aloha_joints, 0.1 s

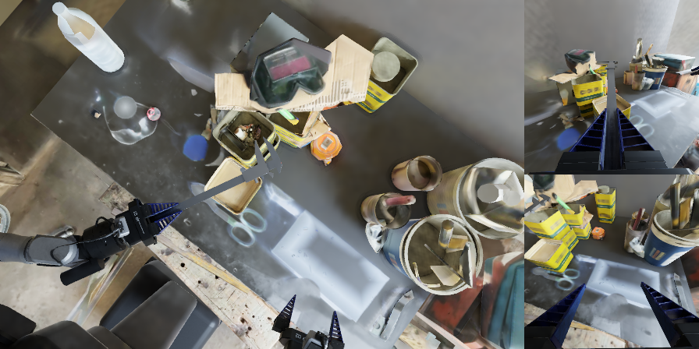R joints -19 -47 -28 -131 -60 91 -82, 441 -319 228, 79 22 -57, 27 -96 0, 103. L joints -5 58 -29 -141 -29 30 17, 422 104 207, 87 -49 -1, -49 -87 1, 20. Camera 560 -61 1133, 7 5 -100, 60 -80 1
[-0.087, 1.007, -0.504, -2.453, -0.514, 0.526, 0.294, 0.20, -0.326, -0.823, -0.495, -2.294, -1.050, 1.584, -1.425, 1.00]

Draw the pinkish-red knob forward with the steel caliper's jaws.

[-0.338, 0.957, -0.706, -2.433, -0.382, 0.652, 0.407, 0.00, -0.326, -0.823, -0.495, -2.294, -1.050, 1.584, -1.425, 1.00]
